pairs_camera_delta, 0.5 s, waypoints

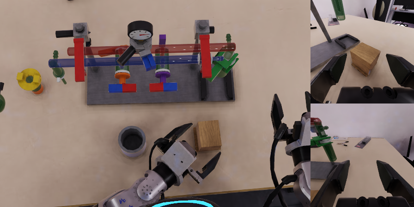R 261 -10 799, -8 -90 43, 100 -8 3, 57. L 99 79 881, 71 -56 43, 68 70 -22, 81. Camera 927, 0 -28 -96

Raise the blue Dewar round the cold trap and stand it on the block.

R: position x=+0 y=+0 z=+0 rotation rx=+0.0 ry=-0.1 rz=-0.1 grip=+1 | L: position x=+18 y=-12 z=+29 rotation rx=+0.0 ry=-0.3 rz=-0.1 grip=-1
